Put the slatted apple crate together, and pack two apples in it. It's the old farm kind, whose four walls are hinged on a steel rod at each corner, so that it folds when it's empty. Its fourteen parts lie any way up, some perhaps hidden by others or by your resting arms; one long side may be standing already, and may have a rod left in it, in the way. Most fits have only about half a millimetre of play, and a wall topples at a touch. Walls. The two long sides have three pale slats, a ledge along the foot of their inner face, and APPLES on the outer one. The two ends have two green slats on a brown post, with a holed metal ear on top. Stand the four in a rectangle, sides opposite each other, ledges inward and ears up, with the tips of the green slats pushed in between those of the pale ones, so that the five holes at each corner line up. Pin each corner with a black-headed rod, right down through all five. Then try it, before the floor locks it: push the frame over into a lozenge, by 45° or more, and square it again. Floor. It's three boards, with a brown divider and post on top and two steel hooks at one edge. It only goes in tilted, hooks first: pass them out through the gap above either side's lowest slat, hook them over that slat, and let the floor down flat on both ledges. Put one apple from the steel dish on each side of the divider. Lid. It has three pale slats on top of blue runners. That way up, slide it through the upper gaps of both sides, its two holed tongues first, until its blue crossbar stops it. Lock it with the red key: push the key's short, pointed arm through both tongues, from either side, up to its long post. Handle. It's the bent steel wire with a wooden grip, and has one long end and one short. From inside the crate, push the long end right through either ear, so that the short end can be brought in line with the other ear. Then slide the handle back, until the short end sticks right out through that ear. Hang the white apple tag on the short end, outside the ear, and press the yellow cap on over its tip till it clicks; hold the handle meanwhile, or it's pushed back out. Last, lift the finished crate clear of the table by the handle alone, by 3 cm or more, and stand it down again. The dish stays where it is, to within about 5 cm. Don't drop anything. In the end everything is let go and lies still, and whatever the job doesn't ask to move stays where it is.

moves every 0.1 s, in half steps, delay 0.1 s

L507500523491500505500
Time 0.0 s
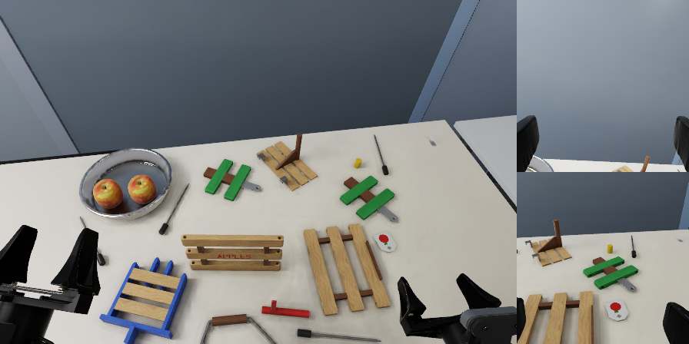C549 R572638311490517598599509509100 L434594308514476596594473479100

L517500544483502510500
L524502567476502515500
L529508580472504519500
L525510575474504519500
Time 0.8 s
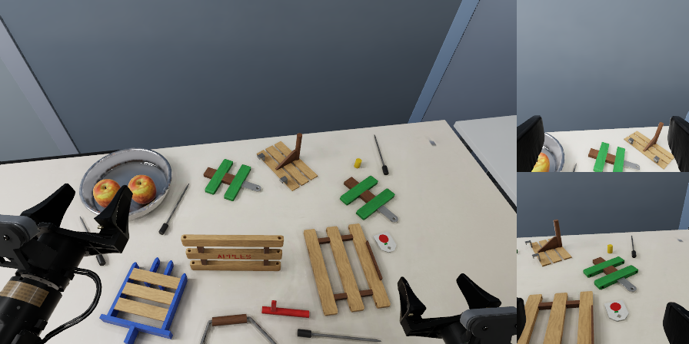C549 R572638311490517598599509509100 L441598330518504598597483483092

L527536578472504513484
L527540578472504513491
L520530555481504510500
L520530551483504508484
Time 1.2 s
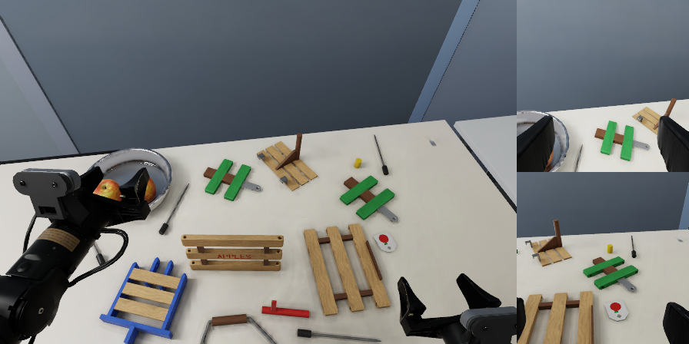C549 R572638311490517598599509509100 L444604341519520596598487484077

L524534557481504510484
L526544567477506511491
L521534549483504508500
L521538547483506508488
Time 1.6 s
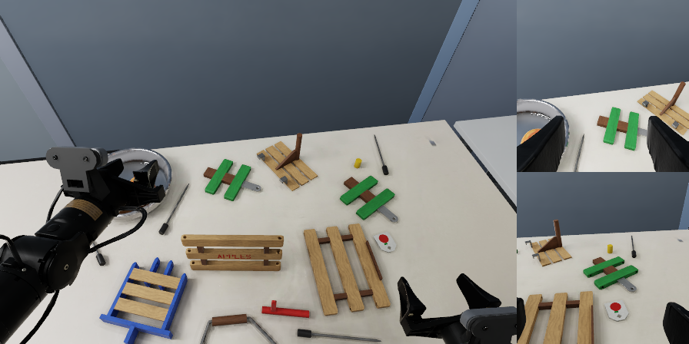C549 R572638311490517598599509509100 L447611352519533592598490484061

L524542553483506510488
L527552564479506510493
L521540545483506506500
L521542541483506506494
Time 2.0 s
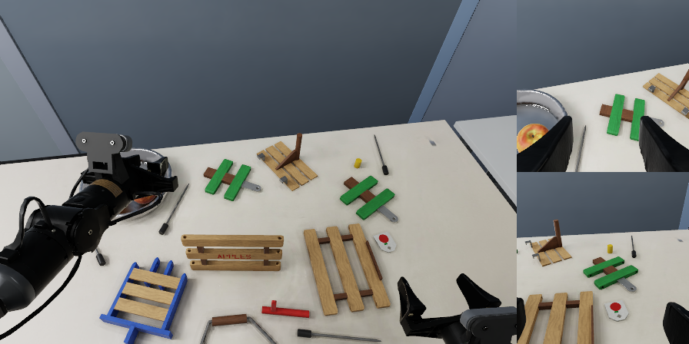C549 R572638311490517598599509509100 L450619360519544588598494482049

L523548547483506506494
L526556555481506506500
L520544539485504504500
L520548537483504504500
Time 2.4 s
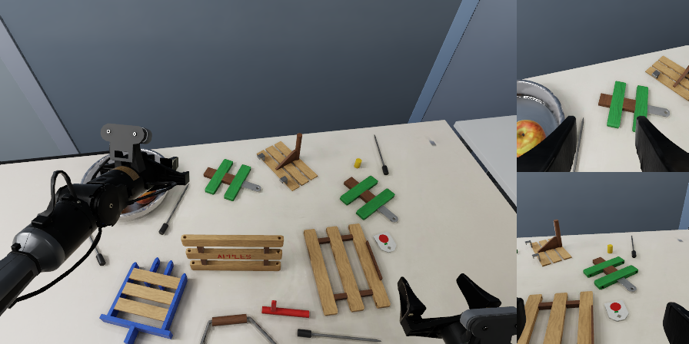C549 R572638311490517598599509509100 L452626367520552583598495480044

L521552543483506506500
L524562551481506508500
L520548535487506507500
L521550531487506507500
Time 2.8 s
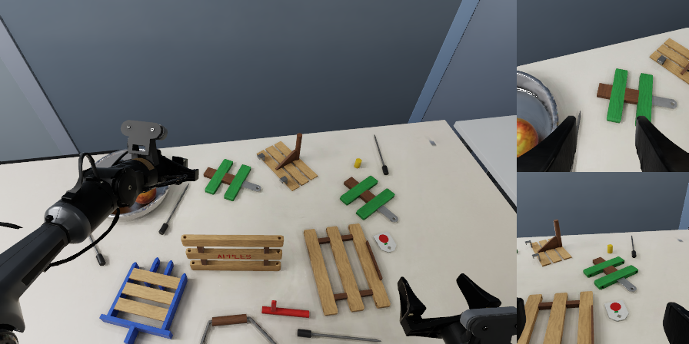C549 R572638311490517598599509509100 L455635374520560577598496479044

L522554537485508506500
L525564545483508508500
L519550530487508507500
L521554527487508505500
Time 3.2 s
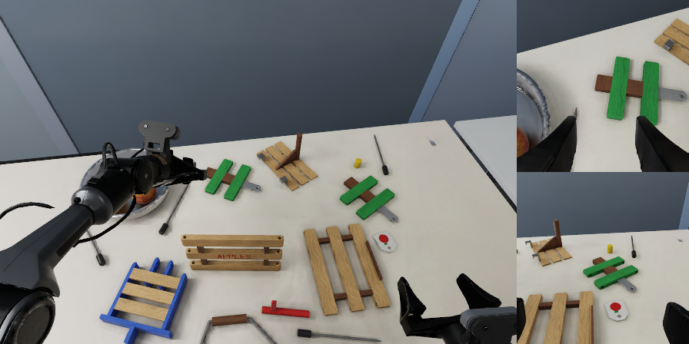C549 R572638311490517598599509509100 L457645380519567571597497476044

L523558531487510507500
L526568537485510506500
L521552525489506505500
L522556523489508505500
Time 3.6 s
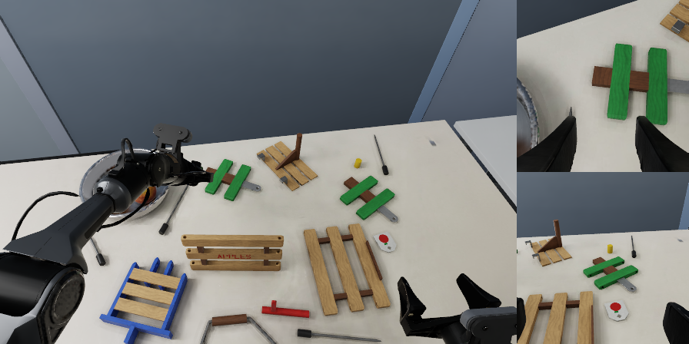C549 R572638311490517598599509509100 L459657385519574564596499472044

L523558527489510505500
L525562531489510507500
L522554521489508505500
L520546514492508503500
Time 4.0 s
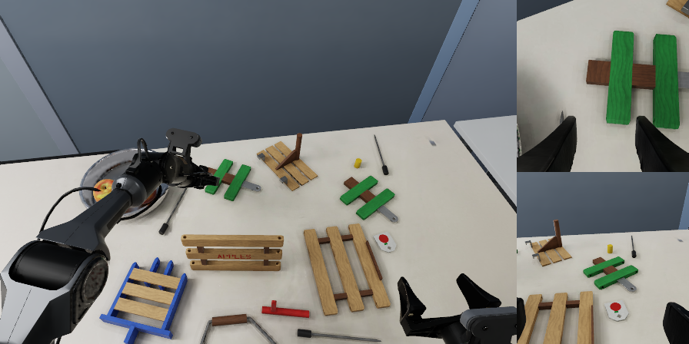C549 R572638311490517598599509509100 L461667390520578559595500469044

L518536514494508503500
L516532514496508504500
L517528510496506504500
L515524508496506502500
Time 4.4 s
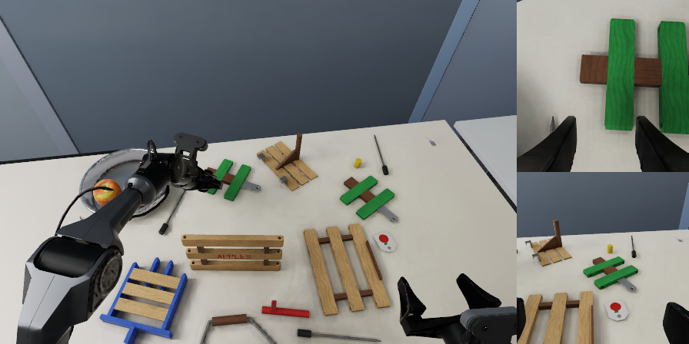C549 R572638311490517598599509509100 L462672392520580556594501466044

L515518506498506502500
L513514506498506502500
L513514506
L513514506498504502500
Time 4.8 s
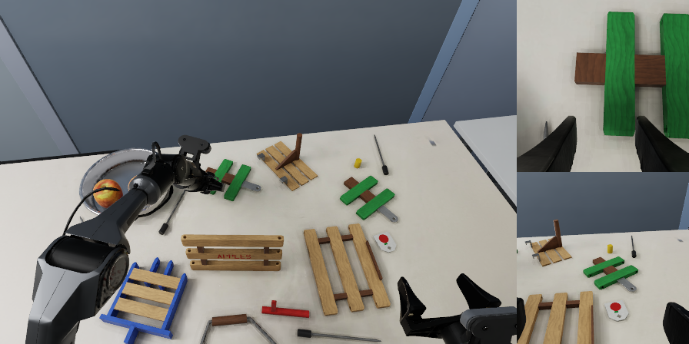C549 R572638311490517598599509509100 L463676393520582554593501464044

L514514504
L512508501
L510502501
L508500501
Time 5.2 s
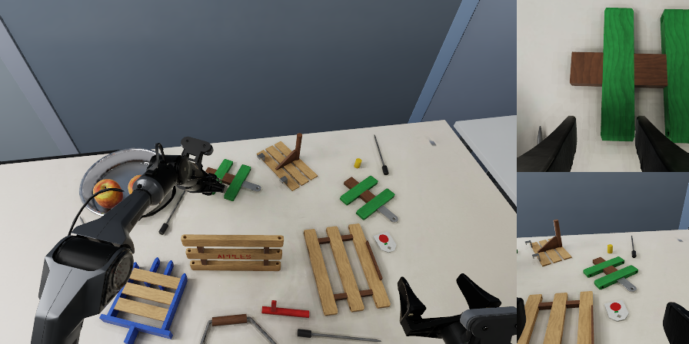C549 R572638311490517598599509509100 L464678394520582554593501464044

L508498501
L508498499
L508498499
L506498499
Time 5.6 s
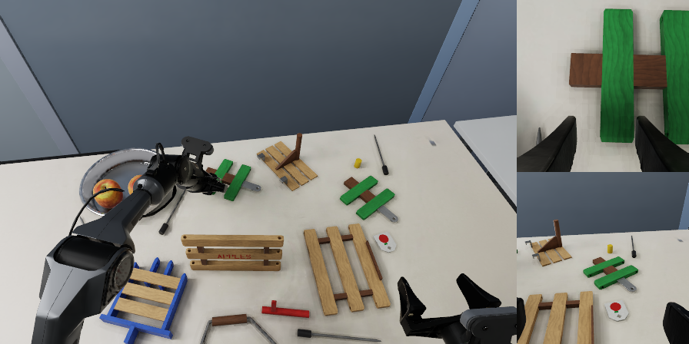C549 R572638311490517598599509509100 L464678394520582554593501463044

hold
hold
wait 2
L507512505
L515520510500502500500
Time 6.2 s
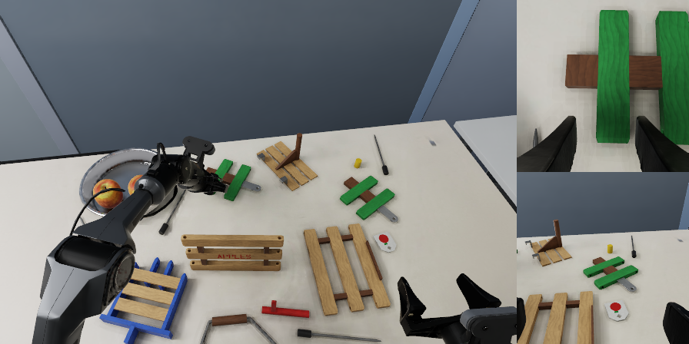C549 R572638311490517598599509509100 L465678394520582553593501463044

L517522510
L513522510
L509518509
L505514511
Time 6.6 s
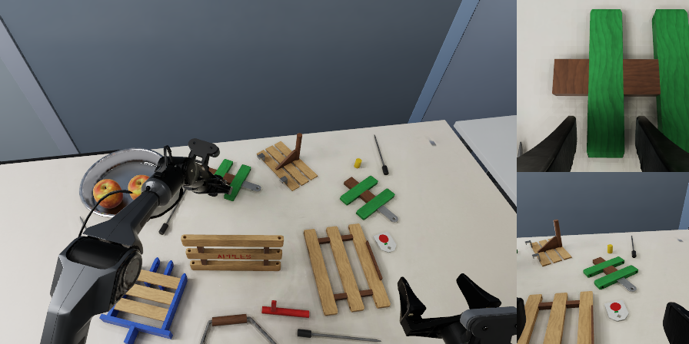C549 R572638311490517598599509509100 L468682396521582553592502461044

L501508506
L501510506
L503510508
L505512511
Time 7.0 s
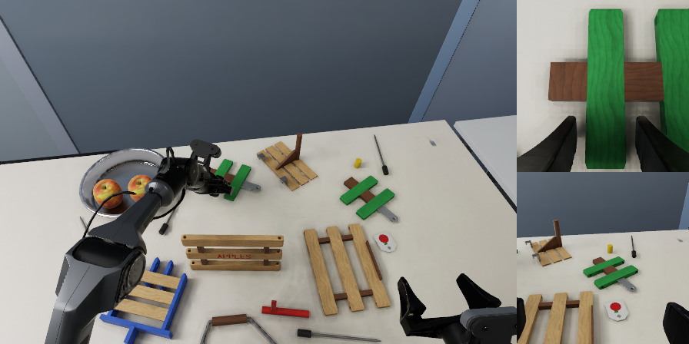C549 R572638311490517598599509509100 L468684397521582553592502461044

L503512506
L502506502
hold
hold
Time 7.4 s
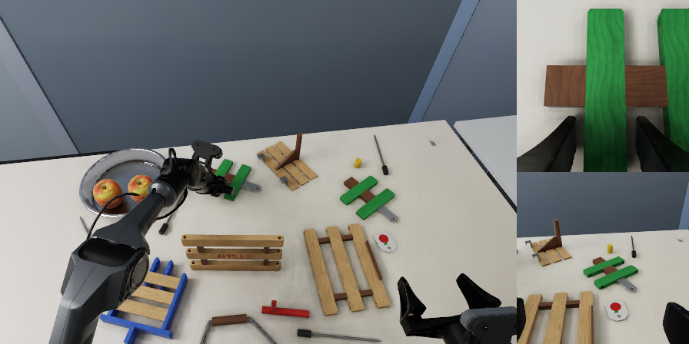C549 R572638311490517598599509509100 L469685398521582553592502461044

hold
L500500500500500498473
L500500500500500498473
L498500500500500500485
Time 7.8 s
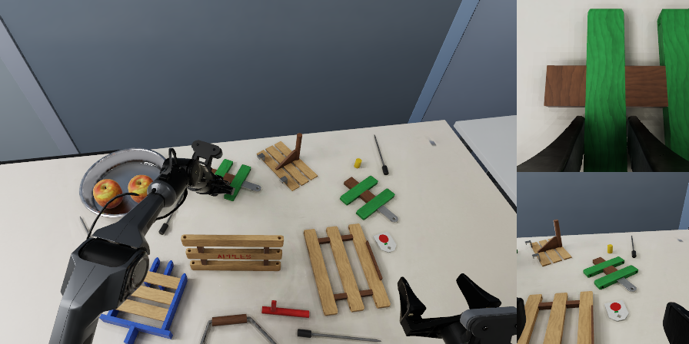C549 R572638311490517598599509509100 L469685398521582553592502461028

L498500500500500500489
L500500500500500500489
L500500500500500500489
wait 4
L500478500
L498456500
L504444496503490492490
L511432495506478487490
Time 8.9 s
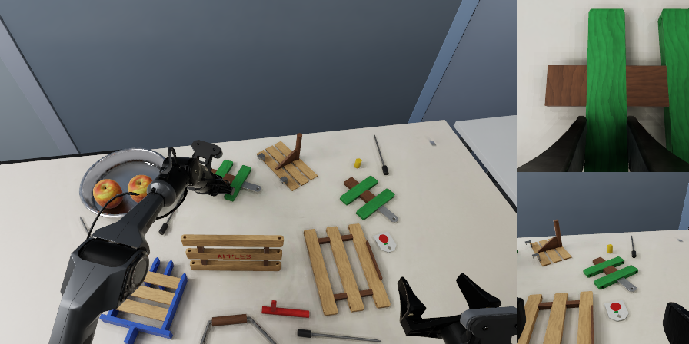C549 R572638311490517598599509509100 L469684397521583552592501462029

L515420496510468479490
L519416496515462476490
L519414494519460472490
L515412494524462471490
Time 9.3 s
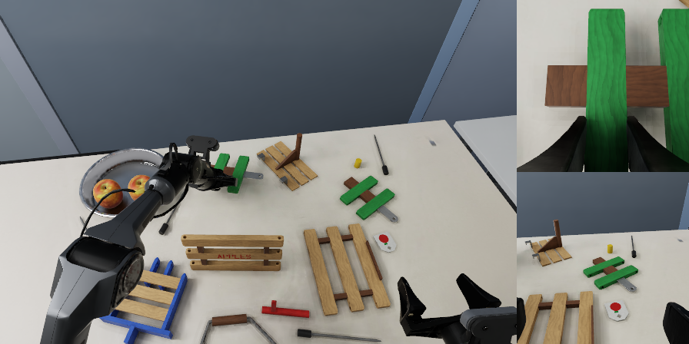C549 R572638311490517598599509509100 L470676395519580557597492479029

L515410490526466467490
L515408490528468465490
R483478506498492502500 L522404484531474461490
R468458514498484504500 L529402479533480460490
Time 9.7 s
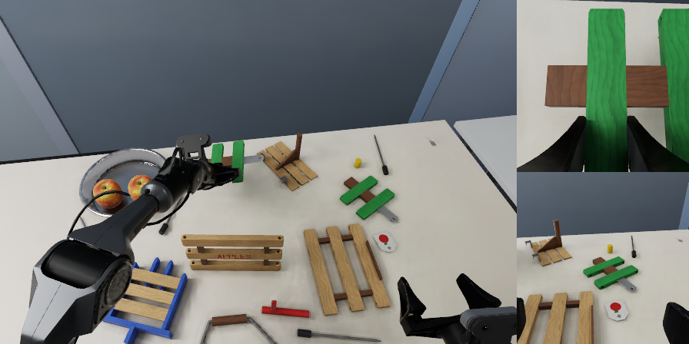C549 R572638311489517598599509509100 L472665392517571568598478498029

R447432526491476507493 L541404473531492457490
R434416535487470509493 L552406466532500453490
R431418542485474508463 L556416464525508457490
R434432547481480508466 L559426463521510458490
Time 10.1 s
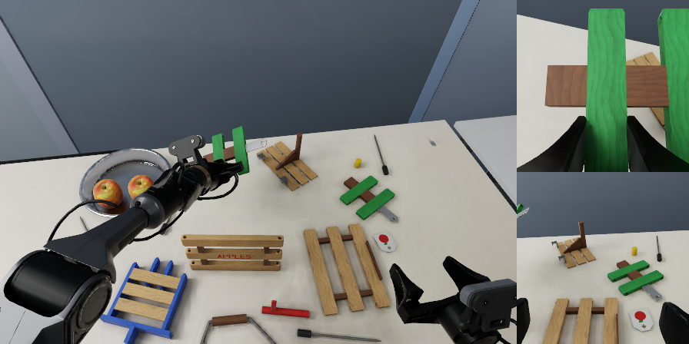C549 R563626316474523594596515523080 L478653386528554579590456499029

R443452544479486508480 L555436464514512463490
R446462546477492507464 L557442462512518467490
R448468552477498505467 L559446459510522469490
R449468555477500503481 L559450457508522469490
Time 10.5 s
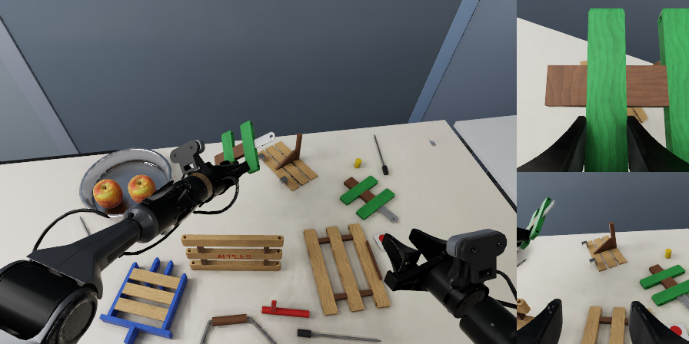C549 R554619323465532588593523529039 L485647381539546580581442494029

R451470561479504504500 L562454453505524470490
R448474562479506504500 L562456449503526472490
R446478562479506506500 L562458449501526472490
R448480564479510508500 L561462447499526474490
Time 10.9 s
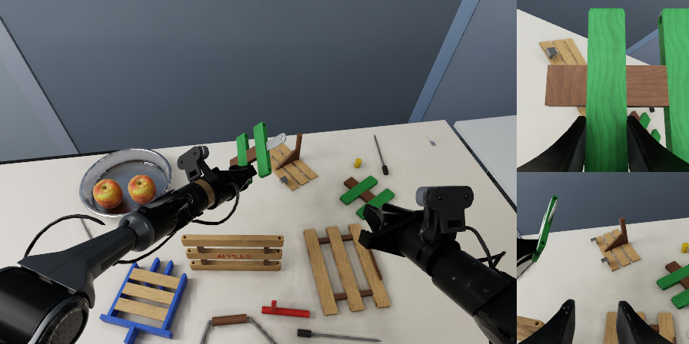C549 R545615332465541584592530524028 L493644374554539575570430486029

R446482564481512508500 L561464447495526475490
R444486562481514508500 L559466444495528475490
R447490558485516508500 L557468446493528477490
R454488551487514509500 L552470450492526479490
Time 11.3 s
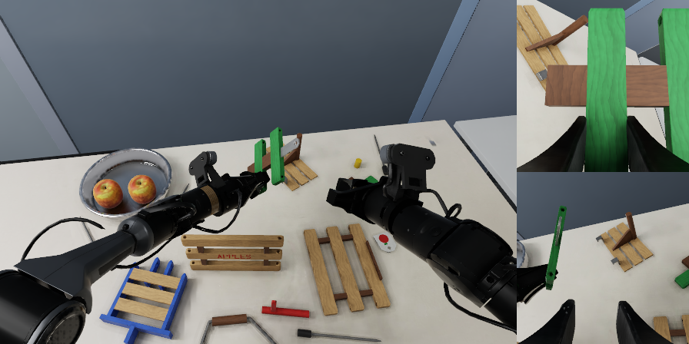C549 R536613343468549581592538514028 L502641366567534566558421481029

R461490544491512509500 L545472455494524483490
R468492537493510507500 L539474460496520485490
R477496524496508504500 L528476471497514490490
R482496520496506502500 L518478482501510492490
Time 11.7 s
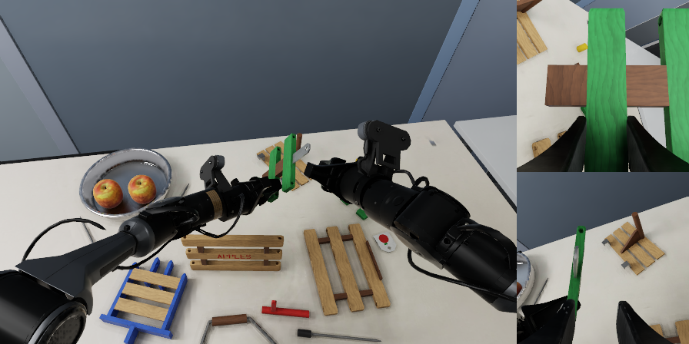C549 R529612350470552580590544505028 L508639360576531556549415480029

R484496518496506502500 L511480489502506496490
R484496516 L509480493504504496490
R484498514498504502500 L507482495504504496490
R484498512498504502500 L507480495504504496490
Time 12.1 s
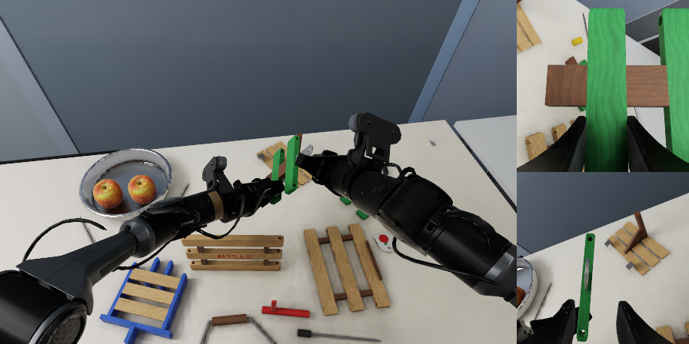C549 R526611352471553580589546501028 L509639359578531555548414480029

R486496513 L507482495
R486496513498504502500 L504486496
R491496511 L502490498
R495498507 L500494500
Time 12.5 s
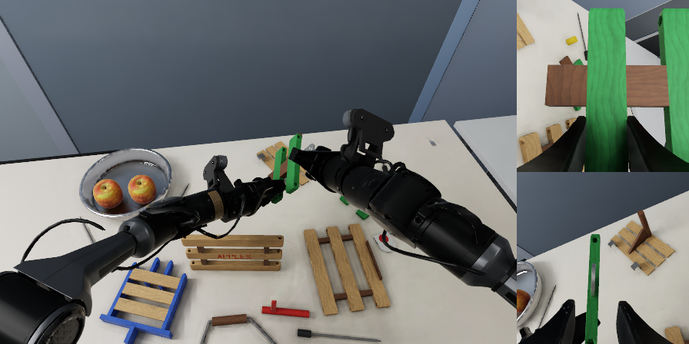C549 R524611354472553580587549498028 L510637358579529554546414479029

R498498504
hold
hold
hold
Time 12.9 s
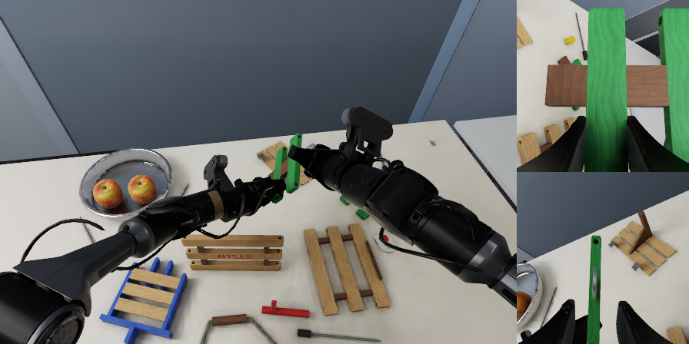C549 R524611355472554580587549498028 L510637358579529554546414478029

hold
hold
hold
hold
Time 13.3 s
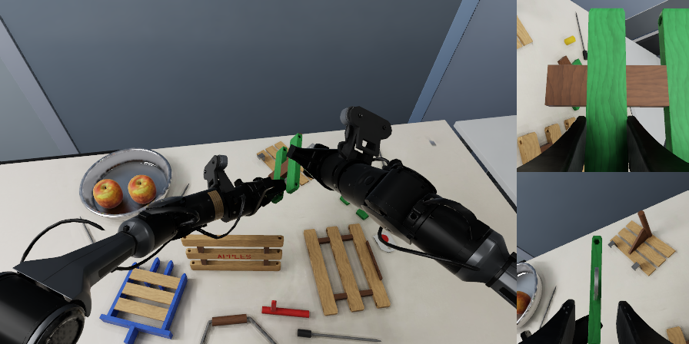C549 R523611355472554580588548498028 L510637358579529554546414478029

hold
R495508511
R492514521
R489514523
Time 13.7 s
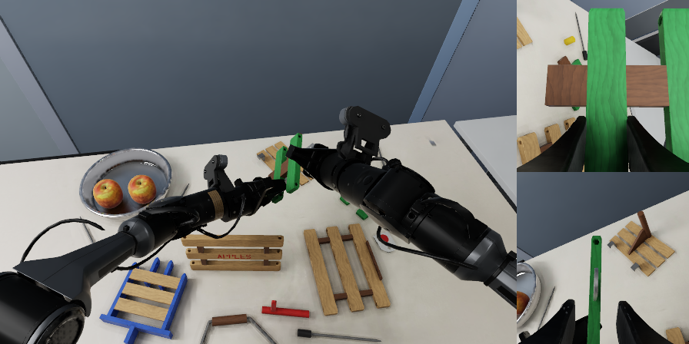C549 R523612356473555579588547497028 L510637358579529554546414478029

R489508523
R493504523
R495502522
R498500516
